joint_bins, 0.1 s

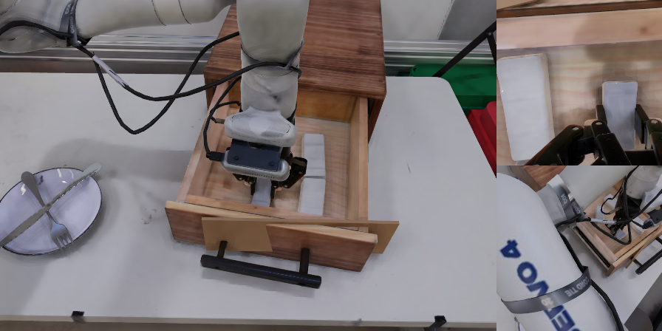R joints 28 77 181 -84 105 97 84, 501 -62 43, 4 1 -100, -24 97 0, 31. Camera 111 -216 607, 58 27 -77, 43 -90 0

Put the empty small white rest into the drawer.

128 128 128 128 128 128 128 126
